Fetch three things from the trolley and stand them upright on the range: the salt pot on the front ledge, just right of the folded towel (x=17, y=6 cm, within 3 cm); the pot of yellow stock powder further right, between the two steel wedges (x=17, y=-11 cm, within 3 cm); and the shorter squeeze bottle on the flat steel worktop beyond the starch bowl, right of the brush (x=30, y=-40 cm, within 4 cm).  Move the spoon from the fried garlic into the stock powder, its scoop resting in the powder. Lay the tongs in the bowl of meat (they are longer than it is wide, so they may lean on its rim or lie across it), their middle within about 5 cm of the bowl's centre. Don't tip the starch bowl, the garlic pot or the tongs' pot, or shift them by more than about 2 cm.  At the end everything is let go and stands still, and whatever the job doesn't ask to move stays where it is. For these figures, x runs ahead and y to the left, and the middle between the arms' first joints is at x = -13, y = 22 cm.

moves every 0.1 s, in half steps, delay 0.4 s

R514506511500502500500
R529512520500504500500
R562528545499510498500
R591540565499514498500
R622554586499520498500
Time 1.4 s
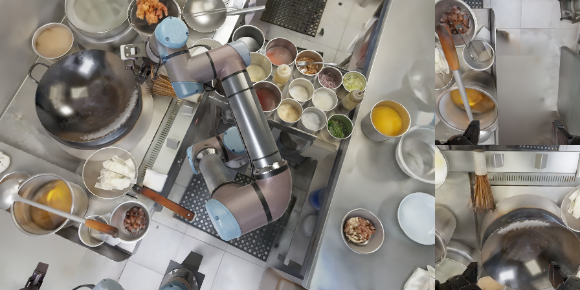C575 R436722378454587519463500407088 L367725209457588518462500408088

R646564600499524498500
R663570605499526498500
R672574607497528500500
R679576602496528498500
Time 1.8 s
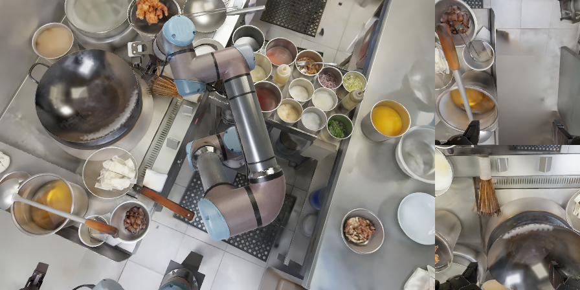C575 R442724383455587520460500408088 L367725209457588518462500408088

R683576598496528498500
R690576590497528497500
R693576585499528498500
R697576577499528498500
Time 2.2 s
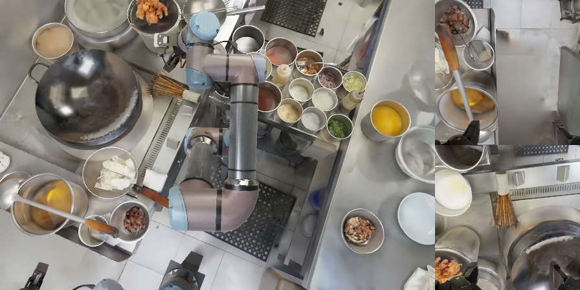C575 R461733395458587524450500413088 L367725209457588518462500408088

R699576570499528498500
R701576563496528498500
R704576558496528498500
R708576550496530498500
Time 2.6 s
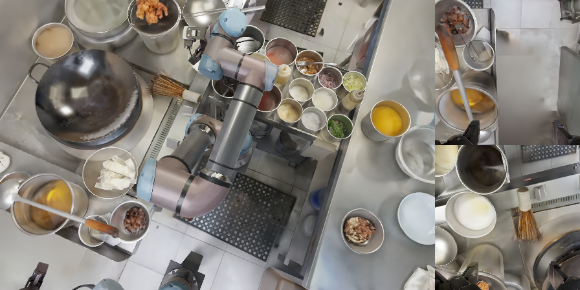C575 R484742407462588528441500420088 L367725209457588518462500408088

R710576543497530497500
R711576534497530497500
R713576527497528497500
R714574519499528498500
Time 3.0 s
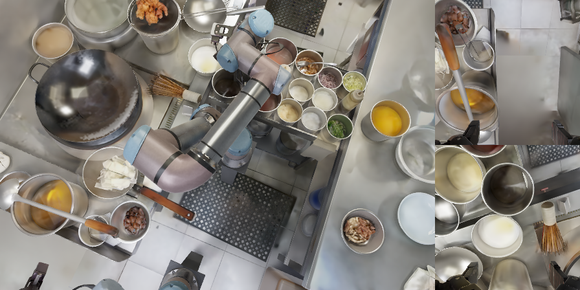C575 R508751415466589531432499427088 L367725209457588518462500408088

R715574513499528498500
R707570507499526498500
R700568502499526498500
R678560500497522497500
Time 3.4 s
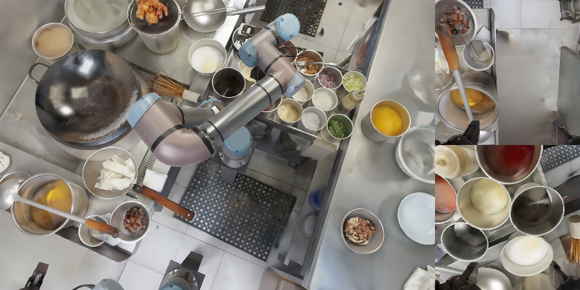C575 R533760420471590534423499436088 L367725209457588518462500408088

R659552499497520497500
R627540497499516498500
R600532499499514498500
R566520498500508500500
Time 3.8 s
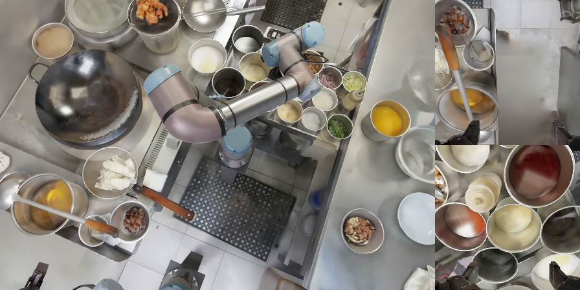C575 R558768422476590536416499445088 L367725209457588518462500408088

R541512500
R523506499
R513502500
R507500499
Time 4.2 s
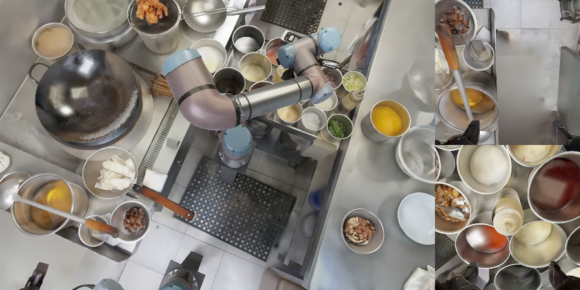C575 R574774421479590537413500451088 L367725209457588518462500408088

R506500501
hold
hold
hold
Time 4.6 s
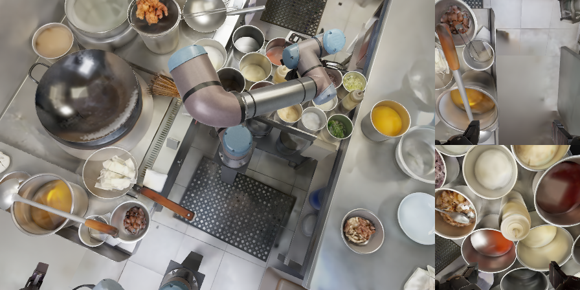C575 R577775421479590537412499453088 L367725209457588518462500408088

hold
hold
R494518499
R492536499
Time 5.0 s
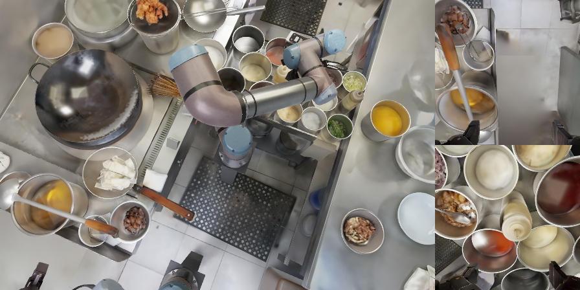C575 R578775421480590538412500453088 L367725209457588518462500408088

R484578500
R478614502
R478642502
R480660501
R484654500
R489644499
R492618499
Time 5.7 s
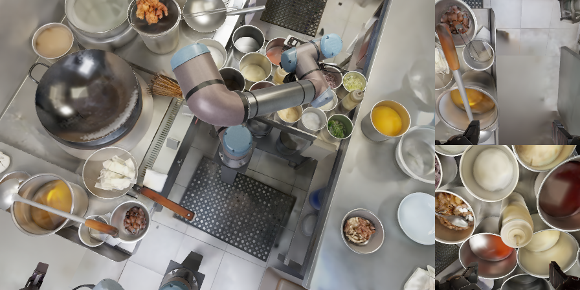C575 R577783421480590538412500453088 L367725209457588518462500408088

R493594501
R494564499
R494540499
R494522499
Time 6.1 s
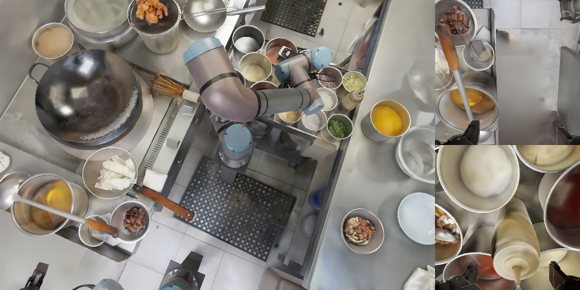C575 R576801422480590538412500453088 L367725209457588518462500408088

R494512499
R497506500
R497502500
hold
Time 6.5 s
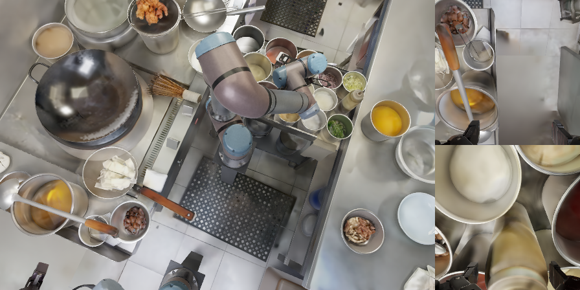C575 R576810422480590538412500453088 L367725209457588518462500408088

hold
hold
R500498500500500500460
R500498500499500498460
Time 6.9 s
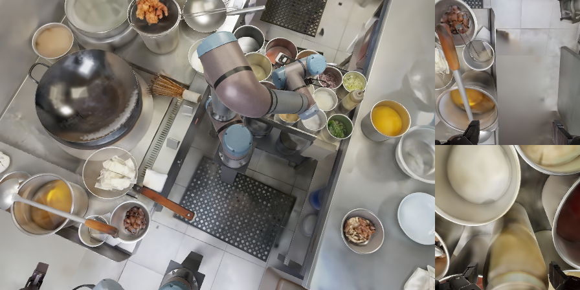C575 R575811422480590538412500453088 L367725209457588518462500408088

R500498500499500498460
hold
R503498500500500500460
R502500499500500500460
R502500499500500500460
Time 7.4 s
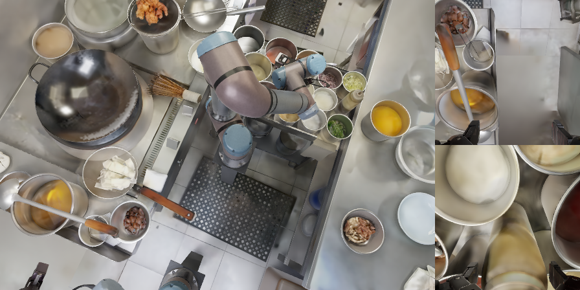C575 R575811422479590537412499453081 L367725209457588518462500408088

R502500499500500500460
R502484499
R502470499
R503434500
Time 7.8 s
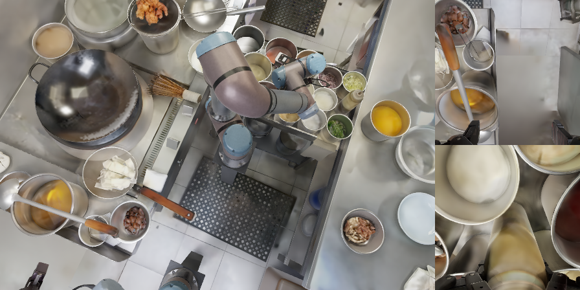C575 R575810422480591537412500453066 L367725209457588518462500408088

R503404500
R503368500
R503342500
R500334500
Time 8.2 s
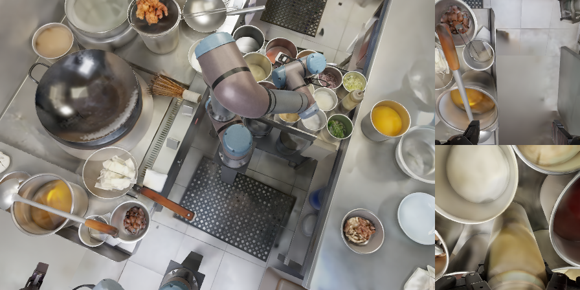C575 R575809421479591537412499453066 L367725209457588518462500408088

R500334500
R500350500
R500368500
R500394500
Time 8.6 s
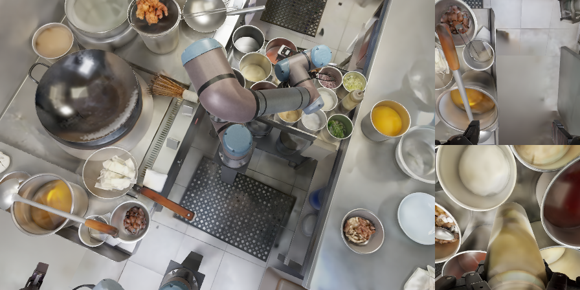C575 R575795422479591537412499453066 L367725209457588518462500408088

R500418500
R500444500
R500466500
R500482500
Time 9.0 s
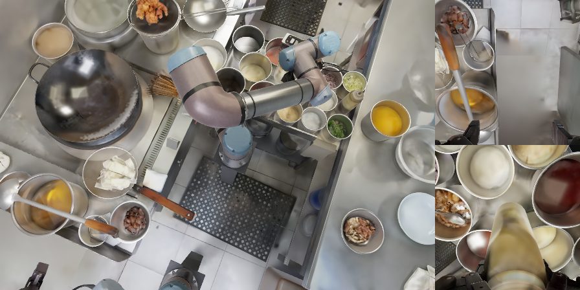C575 R575777422480591537412499453066 L367725209457588518462500408088

R501490502
R501494502
R503496500
hold
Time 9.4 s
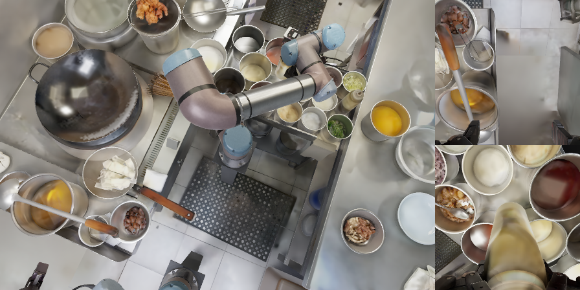C575 R575769422480591537412499453066 L367725209457588518462500408088

hold
hold
hold
hold
